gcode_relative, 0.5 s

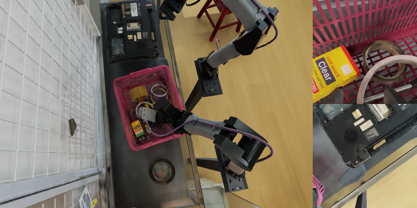R 193 -426 310, 39 -28 -88, -59 -81 -1, 90. L 353 -50 54, 73 -22 -65, -25 -97 4, 34. Camera 324 130 928, -4 -27 -96, -99 16 0

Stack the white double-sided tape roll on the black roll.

T1 G91 G1 X0.0 Y0.0 Z0.0 A0.0 B0.0 C0.0 S89.6
T2 G91 G1 X-0.7 Y0.7 Z-14.8 A0.6 B0.4 C0.0 S33.2
